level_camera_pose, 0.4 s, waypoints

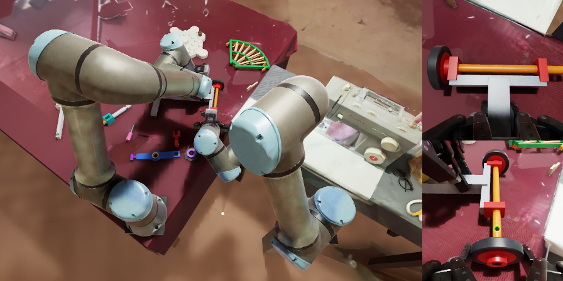R -6 948 586, 7 72 69, 99 0 -11, 64. L -51 936 725, 34 94 -5, -11 -2 -99, 29. Camera 975, -1 88 47, 100 1 0
R499737397507572569599500489064 L487734431534594495489498401029

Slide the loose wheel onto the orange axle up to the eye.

R499737397507572569599500490024 L487734431533594494489498401000
